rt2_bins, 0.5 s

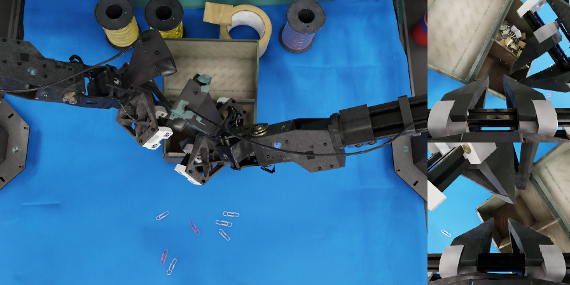R 5 45 103, 23 57 -79, 87 -49 -10, 16. L 44 72 125, 3 -61 -79, -86 -42 29, 19. Camera -159 11 781, 23 -2 -97, 1 -100 2

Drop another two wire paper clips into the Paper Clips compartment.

0 83 107 134 116 127 115 184 81 144 129 166 132 136 171
